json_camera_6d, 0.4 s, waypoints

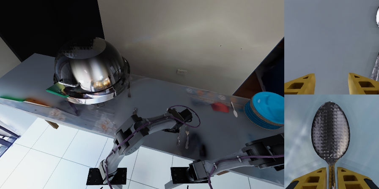R 754 400 793, 29 53 80, 29 75 -60, 8. L 165 211 839, 0 35 94, 99 14 -6, 36. Camera 850, 3 -63 -77
{"right": {"position": [0.754, 0.400, 0.793], "rotation": [0.912, -0.405, -0.065, 0.290, 0.748, -0.597], "gripper": 0.008}, "left": {"position": [0.165, 0.211, 0.839], "rotation": [0.154, -0.926, 0.346, 0.988, 0.144, -0.055], "gripper": 0.036}}

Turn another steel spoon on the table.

{"right": {"position": [0.715, 0.347, 0.768], "rotation": [0.790, -0.597, 0.137, 0.574, 0.644, -0.506], "gripper": 0.000}, "left": {"position": [0.049, 0.185, 0.795], "rotation": [-0.184, -0.935, 0.304, 0.982, -0.187, 0.017], "gripper": 0.036}}
